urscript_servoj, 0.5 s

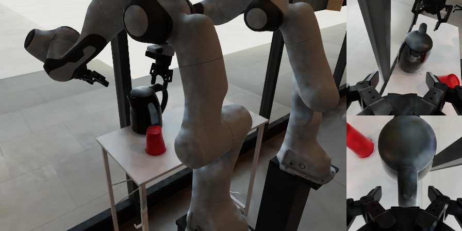R joints 45 24 -29 -103 33 124 -137, 607 10 209, -2 28 -96, 100 2 -1, 85. L joints 8 18 13 -101 -50 102 64, 625 298 292, 14 -70 -70, -94 -31 12, 85. Camera -414 709 739, 69 -53 -49, -61 -79 0
servoj([0.7818, 0.4205, -0.5124, -1.7950, 0.5802, 2.1588, -2.3892]) # right
rq_move(0) # right
servoj([0.1359, 0.3202, 0.2296, -1.7696, -0.8788, 1.7889, 1.1181]) # left
rq_move(0) # left

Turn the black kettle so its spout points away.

servoj([0.7771, 0.4399, -0.5079, -1.7862, 0.5843, 2.1726, -2.3982]) # right
